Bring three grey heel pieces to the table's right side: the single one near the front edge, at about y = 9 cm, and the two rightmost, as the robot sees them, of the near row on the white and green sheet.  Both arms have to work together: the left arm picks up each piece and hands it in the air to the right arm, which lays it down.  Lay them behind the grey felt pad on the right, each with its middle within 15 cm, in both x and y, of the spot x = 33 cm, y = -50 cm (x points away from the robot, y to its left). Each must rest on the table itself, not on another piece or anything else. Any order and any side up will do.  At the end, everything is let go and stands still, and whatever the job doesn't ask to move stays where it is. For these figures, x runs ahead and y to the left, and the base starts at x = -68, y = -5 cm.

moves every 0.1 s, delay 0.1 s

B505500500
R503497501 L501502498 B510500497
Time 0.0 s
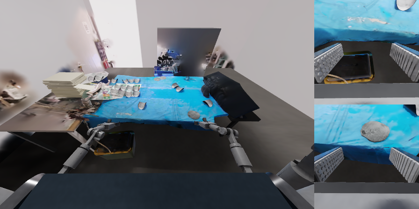C543 R609686388499569573600498503082e614631255 L394689386501570572600499500081e391631254 E500543

R503497501 L502502498 B515500496
R502498501 L501501498 B518500496
R501498501 L501501498 B519500495
R501498501 L501502499 B519500495
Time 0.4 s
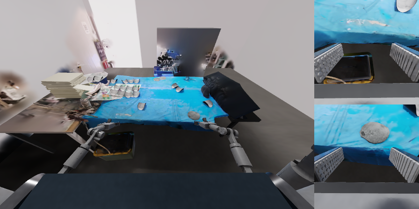C543 R603687386500569573600498502082e607632252 L388691386501570572600499500081e384632253 E500543

B518500495
B518500495
B518500495
B518500495
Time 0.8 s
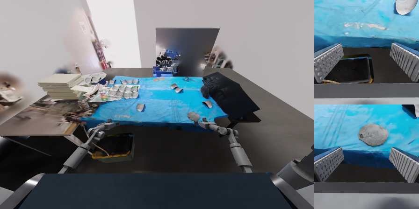C543 R607687388499569573600498503082e612632254 L392691385501570572600499500081e389632253 E500543

B519499495
B519499495
B519499495
B518499495
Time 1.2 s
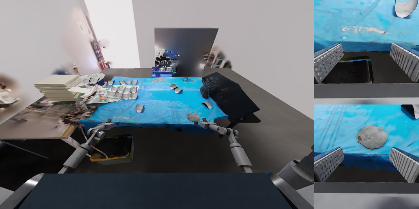C543 R608688388499569573600498502082e612633254 L393691387501570572600499500081e389632254 E500543

B518499494
B518499494
B518499495
B519500495
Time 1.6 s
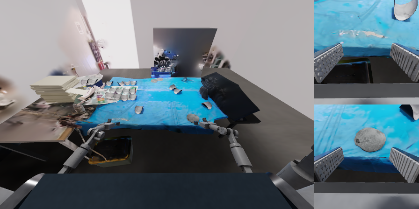C543 R608689387499569573600498503082e613634254 L394693385501570572600499500081e390634253 E500543

B519500495
B519500495
B519499495
B518499494
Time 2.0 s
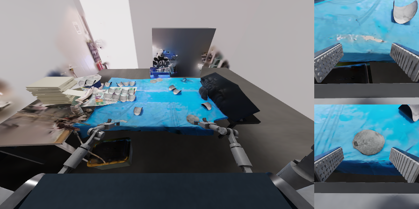C544 R609693386500569573600498502082e612637252 L394696386501570572600499499081e389637253 E500543

B518499495
B518499495
B518499495
B519499495
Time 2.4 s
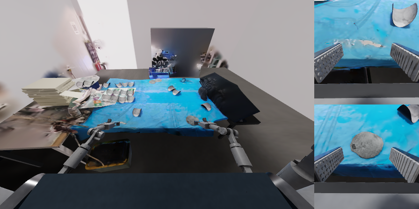C543 R607691383499569573600498502082e611635249 L392694382501570572600499500081e388635249 E500543

B519499494
B519499494
B519500495
B518500495
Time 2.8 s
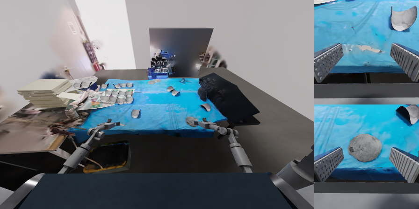C543 R608687386500569573600498502082e612632252 L394691386502570572600499499081e389632253 E500543

B518500495
B518499495
B518499494
B519499495
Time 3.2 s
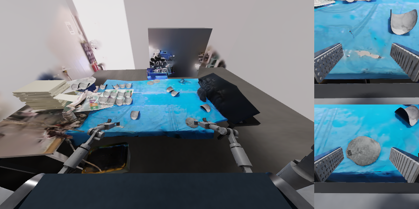C543 R608690382499569573600498502082e612635249 L393694382501570572600499500081e389635249 E500543

B519499495
B519499495
B519499495
B518499494
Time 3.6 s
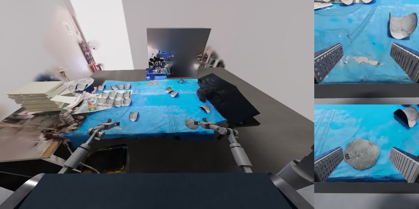C543 R604685388500569573600498502082e608629254 L389688387501570572600499500081e385629255 E500543

B518499494
B518500495
B518500495
B519500495
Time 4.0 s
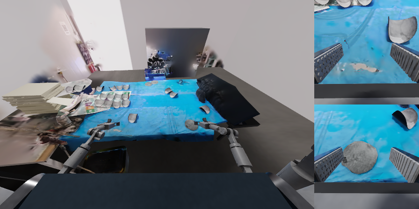C543 R607685389499569573600498502082e611629256 L392688388501570572600499500081e388629256 E500543

B519499495
B519499494
B519499495
B518499495
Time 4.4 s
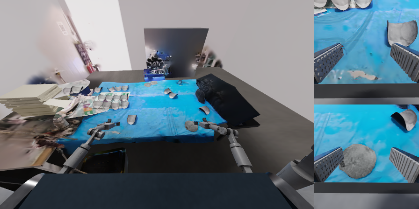C543 R608688387500569573600498502082e612632253 L394691387501570572600499499081e389632254 E500543

B518499495
B518499495
B518499495
B519499494
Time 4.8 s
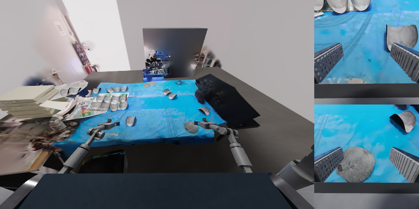C543 R607686388499569573600498502082e611630254 L392689387501570572600499500081e388630255 E500543

B519500495
B519500495
B519500495
B518499495
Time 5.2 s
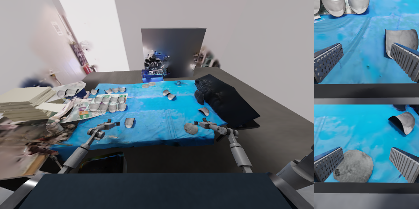C544 R603686385500569573600498502082e606630251 L388689385501570572600499499081e384630253 E500543

B518499495
B518499495
B518499494
B519499494
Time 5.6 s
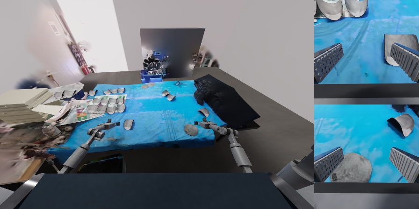C543 R604687387499569573600498502082e609632253 L390691386501570572600499500081e386632253 E500543

B519499495
B519500495
B519500495
B518500495
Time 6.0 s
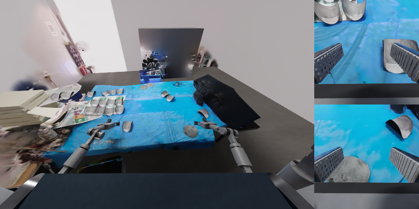C543 R604689388499569573600498503082e608633254 L389692386501570572600499500081e385633254 E500543

B518499495
B518499495
B518499494
B519499495
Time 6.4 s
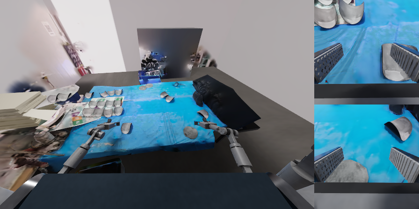C543 R603685386500569573600498501082e606629253 L388688387502570572600499499081e383629255 E500543

B519499495
B519499495
B519500495
B518500494
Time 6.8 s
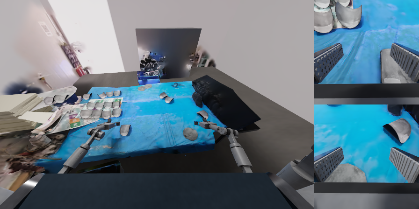C544 R607690385500569573600498502082e611635251 L392693385501570572600499500081e388634252 E500543

B518500494
B518499495
B518499495
B519499495
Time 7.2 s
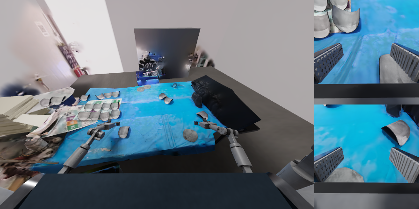C543 R606690383500569573600498502082e610635249 L391694383501570572600499499081e387635250 E500543

B519499495
B519499495
B519499495
B518500495
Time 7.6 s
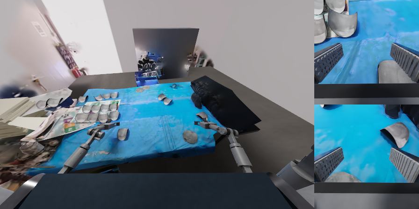C543 R606687387500569573600498502082e610632253 L391691386501570572600499500081e387632254 E500543

B518500494
B518500494
B519499495
B519499495
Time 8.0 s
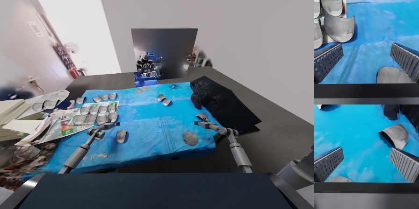C542 R608689384500569573600498502082e612633250 L394692384501570572600499499081e389633252 E500543

B519499495
B519499495
B518500494
B518500494
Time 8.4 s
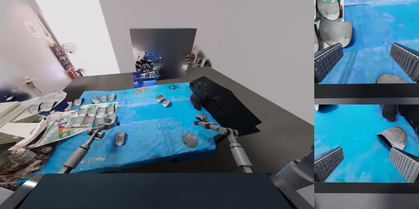C543 R612689383500569573600498502082e616633249 L397692382501570572600499500081e393633250 E500543

B518500495
B519499495
B519499495
B519499495
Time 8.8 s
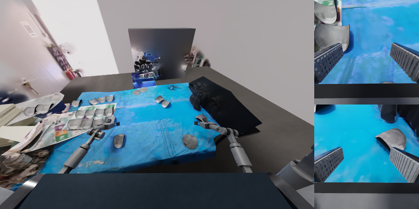C543 R608687387500569573600498502082e612632253 L394691386501570572600499500081e389632254 E500543

B519499495
B518499495
B518499494
B518500494
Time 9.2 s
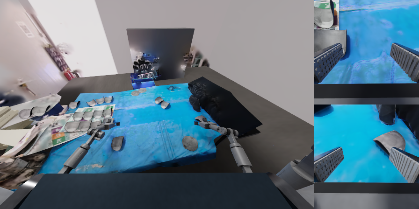C544 R610690386499569573600498502082e614635252 L395694384501570572600499500081e391635252 E500543

B519500495
B519500495
B519499495
B519499495
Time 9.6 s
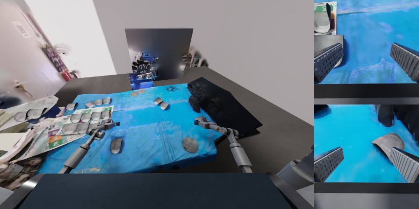C543 R605688392499569573600498503082e610632258 L390691390501570572600499500081e387632258 E500543

B518499495
B518500495
B518500494
B519500495
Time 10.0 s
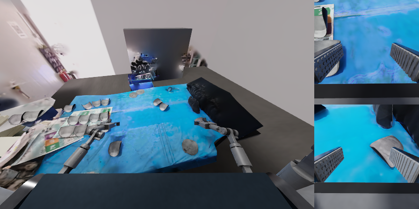C543 R607688386499569573600498502082e611632252 L392691385501570572600499500081e388632253 E500543

B519499495
B519499495
B519499495
B518499494
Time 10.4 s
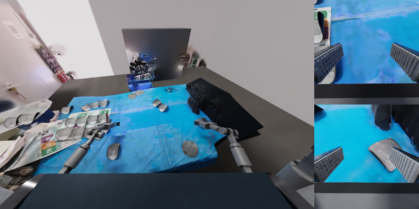C543 R605689387499569573600498502082e609633253 L390692386501570572600499500081e386633253 E500543

B518500494
B518500494
B519500495
B519499495
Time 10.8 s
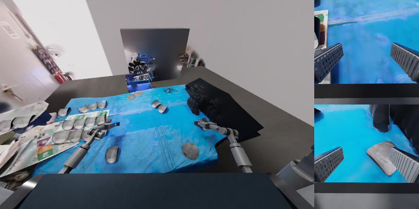C544 R609690387500569573600498501082e612635254 L394693388502570572600499499081e389635256 E500543

B519499495
B519499495
B519500495
B518500495
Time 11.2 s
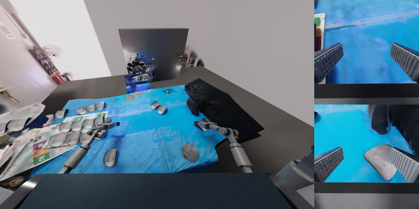C543 R609687388500569573600498502082e613632254 L394691387501570572600499500081e390632254 E500543

B518500495
B518499494
B519499495
B519499495
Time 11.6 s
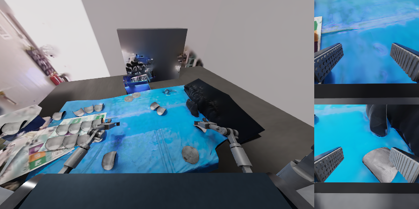C543 R608686388499569573600498503082e612631254 L393689387501570572600499500081e389630254 E500543

B514500496
B509500498
hold
hold
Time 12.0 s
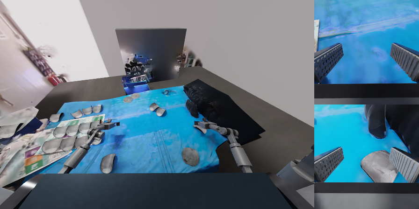C543 R606689387499569573600498503082e612634253 L392693385501570572600499500081e389634252 E500543

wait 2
L496497496499498502460
L492495493497495504460
L487491488495491507466
L481488483494488509486e500499503
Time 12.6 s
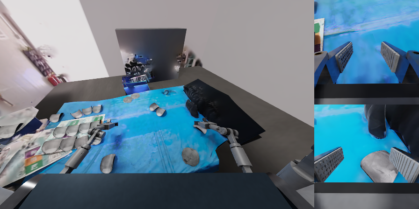C543 R606689387499569573600498503082e612634253 L389692382493572569600504506043e391634252 E500543

L478488479493485511500e496499508
L473490477491484515505
L473499477491483514500
L476506478491483514500e504498521
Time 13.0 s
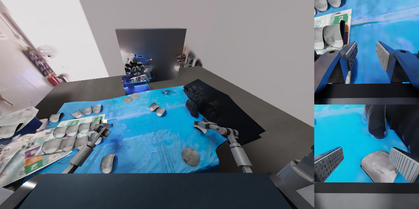C543 R606689387499569573600498503082e612634253 L377688372464576554593524528036e394634256 E500543

L479516480492485512500e495497523
L478521484493488512500
L484518488495491508500
L491514492496494505500
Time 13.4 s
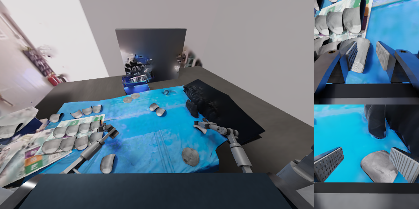C543 R606689387499569573600498503082e612634253 L367696363441573534579544542036e395633264 E500543

L496507496498497503500e492497509
Le490498505
L500499502
hold
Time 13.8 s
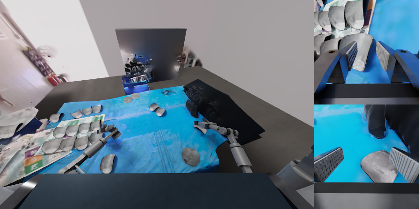C543 R606689387499569573600498503082e612634253 L366698361437572530576547545036e394632267 E500543

hold
L501498500502504500500
L502497500503508500500
L503497500505514501500
L504496500507519502500e461496466
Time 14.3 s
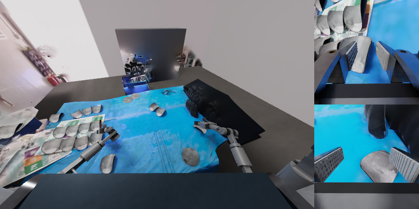C543 R606689387499569573600498503082e612634253 L367697362440570539580545540036e391632262 E500543

L498506495507521503500e450491463
L493515495507523503500
L487524492503513502500
L483528491500504502500
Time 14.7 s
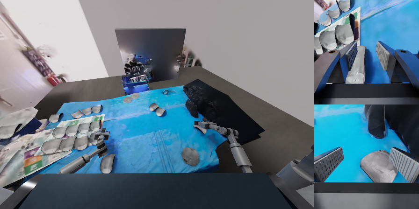C543 R606689387499569573600498503082e612634253 L366700362454563562587545519036e375630248 E500543

L487523496
L490516497
L495508499
L499502500
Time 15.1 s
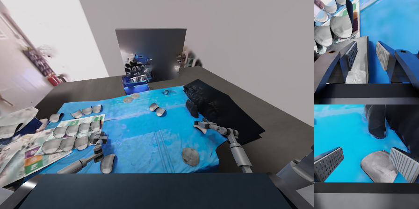C543 R606689387499569573600498503082e612634253 L362709360454563563587546517036e372629246 E500543

hold
hold
R500500500500500500460 L500500500500500500463
R500500500500500500460 L500500500500500500463
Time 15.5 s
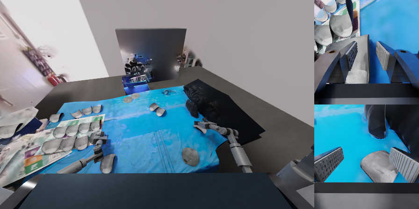C543 R606689387499569573600498503073e612634253 L362709360454563563587546517025e372629246 E500543

R500500499500500500466 L500500500500500500475
R500500500500500500485 L500500500500500500490
L500500500500500500491
R500500500500500500505 L500499500500500500491
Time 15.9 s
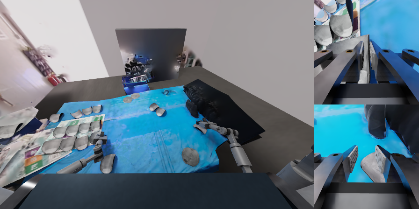C543 R606689387499569573600498503035e612634253 L362709360454563563587546517009e372629246 E500543

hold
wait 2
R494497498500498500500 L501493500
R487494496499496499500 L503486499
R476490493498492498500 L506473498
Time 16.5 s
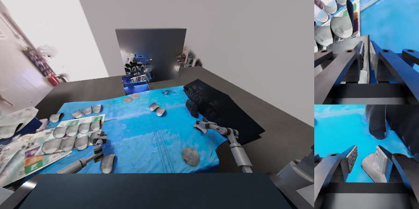C543 R605688387498569573600499504036e612634253 L363707361455563563587546517009e372629245 E500543

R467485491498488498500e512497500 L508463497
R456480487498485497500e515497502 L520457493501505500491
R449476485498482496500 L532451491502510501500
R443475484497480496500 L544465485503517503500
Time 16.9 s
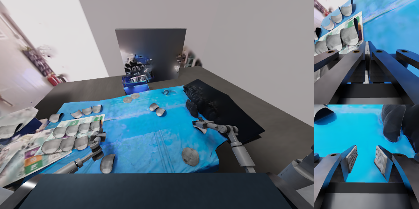C543 R586681379485573567596495527036e616633255 L371687358458561567588547512000e370627240 E500543

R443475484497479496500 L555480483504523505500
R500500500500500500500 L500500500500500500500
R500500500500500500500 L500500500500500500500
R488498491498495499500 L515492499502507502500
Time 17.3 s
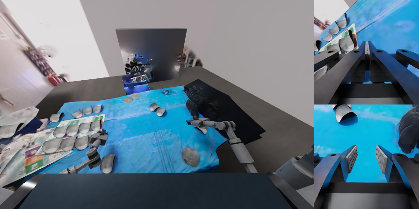C543 R577676377479574563592493539037e618632258 L380683356466558574587549502000e368626234 E500543

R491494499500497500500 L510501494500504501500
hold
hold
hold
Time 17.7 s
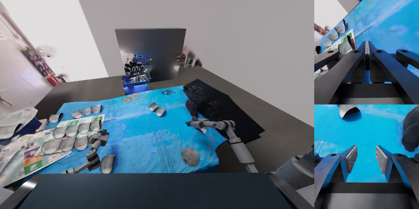C543 R573673375477575562590493542037e618630257 L383680356469557576586550497000e366623234 E500543

hold
L496501498498496499539
L492501496496493499539
L486506493494489498533
L481510490491484497513
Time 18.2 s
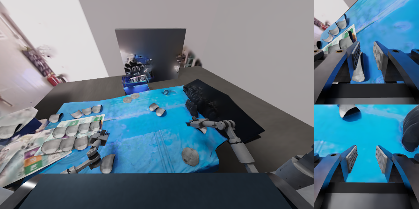C543 R573675376476575562590493543037e619632259 L380683353463561571587549503031e369626235 E500543

L480522490491484496500
L482533491492484496500e512507521
L487528493494489498500
L494519498497494499500
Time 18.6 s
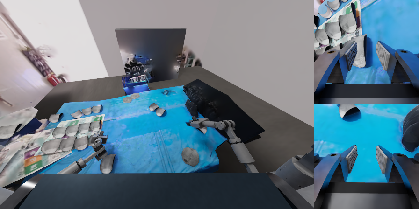C543 R573675376476575562590493543037e619632259 L371694348452571552587547516037e375629241 E500543

L497509499499497500500
Le497499504
Le496499503
hold
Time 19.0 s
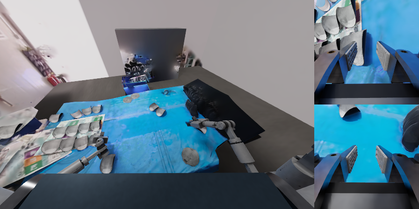C543 R573675376476575562590493543037e619632258 L370698348451572549586547519037e376630243 E500543

hold
hold
L498499499502501498500
L497498499504503495500
L492497497507505492500
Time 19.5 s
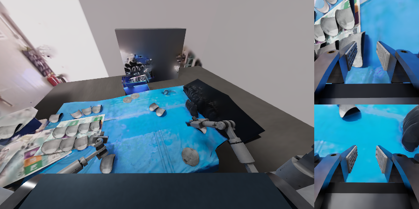C543 R573673375477575562590493542037e618630257 L371695349454572552588544518037e373626242 E500543

L488496496509506490500
L481508502508505491500
L479521512508505493500
L483522514504503496500
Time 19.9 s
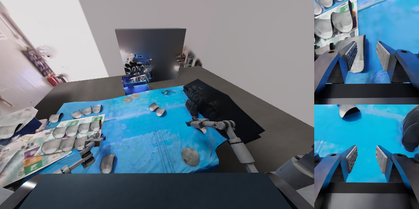C543 R573675376476575562590493543037e619632259 L366700352471569567595526514037e363624233 E500543

L489519511
L493515510
L496511509
L498506505
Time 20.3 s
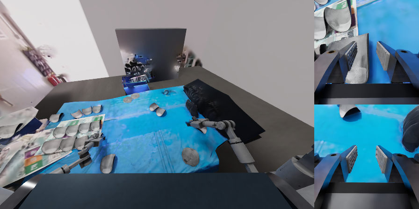C543 R573675376476575562590493543037e619632259 L362707354471569566596526514037e362623235 E500543

L499501502
hold
hold
hold
L500500500500500500462
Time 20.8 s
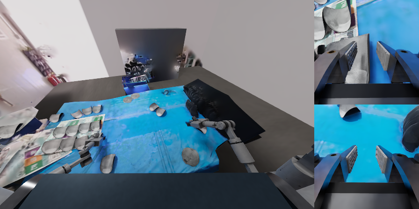C543 R573675376476575562590493543037e619632259 L361707355471569566595526514037e362624236 E500543

L500500500500500500462
L500500500500500500474
L500500500500500500490
L500500500500500500490
